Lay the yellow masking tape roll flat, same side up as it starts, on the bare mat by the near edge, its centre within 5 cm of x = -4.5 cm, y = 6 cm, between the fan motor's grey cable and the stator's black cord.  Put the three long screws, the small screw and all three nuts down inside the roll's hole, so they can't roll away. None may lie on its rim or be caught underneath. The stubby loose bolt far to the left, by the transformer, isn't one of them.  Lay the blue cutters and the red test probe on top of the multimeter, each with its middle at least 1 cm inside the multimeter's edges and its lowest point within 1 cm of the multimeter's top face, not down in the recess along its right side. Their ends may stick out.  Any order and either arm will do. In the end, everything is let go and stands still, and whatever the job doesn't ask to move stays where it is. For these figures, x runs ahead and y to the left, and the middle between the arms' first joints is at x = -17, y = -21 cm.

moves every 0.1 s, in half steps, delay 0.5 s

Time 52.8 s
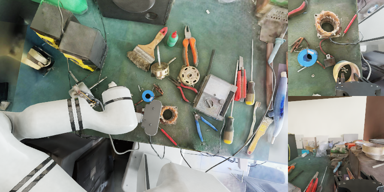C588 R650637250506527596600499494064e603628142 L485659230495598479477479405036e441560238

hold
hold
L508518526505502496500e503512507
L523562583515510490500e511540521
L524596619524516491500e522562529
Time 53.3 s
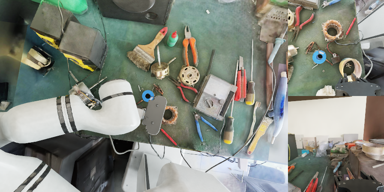C588 R650637250506527596600499494064e603628142 L486652237496599486470485406020e442554238

L516582594519516495500e521554524
L509538536507508500500e512526512
L505510503
hold
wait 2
L501512498
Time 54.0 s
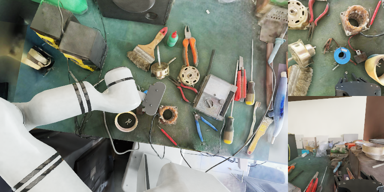C588 R650637250506527596600499494064e603628142 L490667257500600500461500408020e444562242

L501524498
L501530498
L501520498
L501512498
L500508500
L500508500500500500489
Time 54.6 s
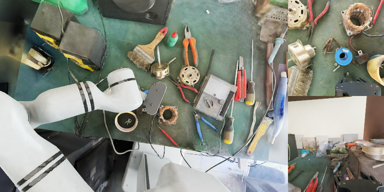C588 R650637250506527596600499494064e603628142 L490669257499600500460500408020e445564242

L500508500501500498489
L500506500499500497484
L498504499498500499490
L498502499499498502493
L498502499500498500493
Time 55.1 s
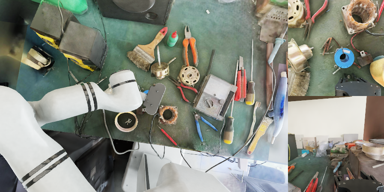C588 R650637250506527596600499494064e603628142 L490673257499600500460500408018e445567243

L498502499500500500493
hold
hold
hold
hold
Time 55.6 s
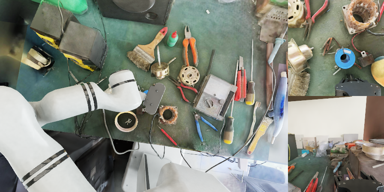C588 R650637250506527596600499494064e603628142 L490673257500600500460500408007e445567242

L495466488499502502493
L493430480496506502493
L489426456493514503493
L480438428491520507493
L477444414488522509493
L480444421488524509493
L488466458492514505493
L495490492
hold
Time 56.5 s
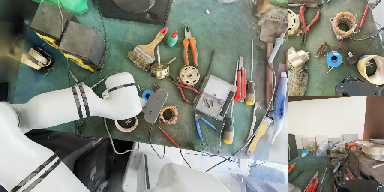C588 R650637250506527596600499494064e603628142 L489662249498600496453495412007e444559241

hold
hold
L497516493499504502493e501512505
L489556472492514505493e509542517
L485584447485522505493e515566525
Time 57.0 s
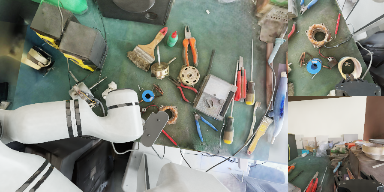C588 R650637250506527596600499494064e603628142 L486653236492599489443487419007e444553239

L492568451487520502493e512558519
L500532477494510499493e505528508
L501508494
hold
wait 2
L501500498500500500514
